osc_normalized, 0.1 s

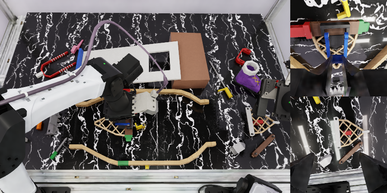R 230 -386 155, 51 -7 -86, -14 -99 0, 86. L 245 72 58, -10 -20 -97, -100 0 10, 16. Camera -10 -11 724, 45 -1 -89, 0 -100 1

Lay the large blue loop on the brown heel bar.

[0.000, 0.000, 0.000, 0.000, 0.000, 0.000, -1.00, 0.000, 0.000, 0.000, 0.000, 0.000, 0.000, 1.00]
